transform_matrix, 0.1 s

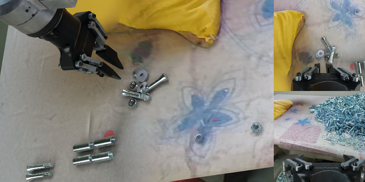R 297 -330 111, 78 23 -58, 26 -96 -3, 103. L 569 255 35, 0 0 -100, -98 20 0, 17. Camera 109 -233 710, 46 49 -74, 4 -84 -54
right matrix: 0.571 0.262 0.778 0.297 0.130 -0.965 0.230 -0.330 0.811 -0.030 -0.584 0.111; gripper: 0.103
left matrix: -0.205 -0.979 0.002 0.569 -0.979 0.205 -0.002 0.255 0.002 -0.002 -1.000 0.035; gripper: 0.017

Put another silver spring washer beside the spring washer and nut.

left matrix: -0.212 -0.977 0.001 0.574 -0.977 0.212 -0.003 0.249 0.003 -0.002 -1.000 0.034
